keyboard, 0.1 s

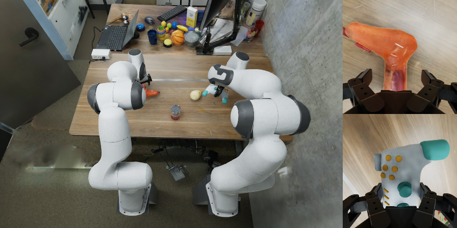R 296 979 672, -14 99 6, -39 0 -92, 59. L -202 1100 794, 1 100 -1, -92 0 -39, 85. Camera 1156, 0 89 46, 100 -1 0

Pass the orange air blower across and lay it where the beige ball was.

R> x40 L> f4 x1
